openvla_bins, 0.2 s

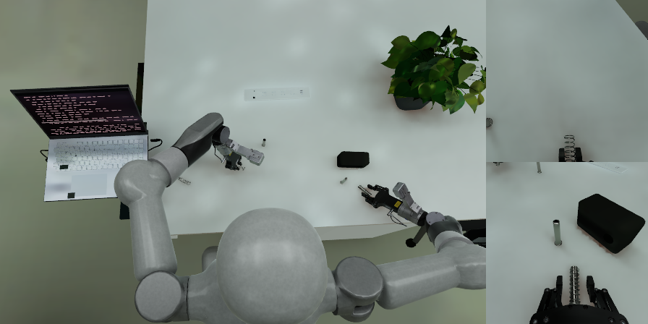R 497 117 1285, -65 -40 65, 67 -70 24, 36. L -21 13 1301, 29 45 84, -45 84 -30, 16. Camera 1277, 1 -32 -95

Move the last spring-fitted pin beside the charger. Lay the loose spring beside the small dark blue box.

126 127 127 110 145 122 134 117 122 121 128 124 118 0
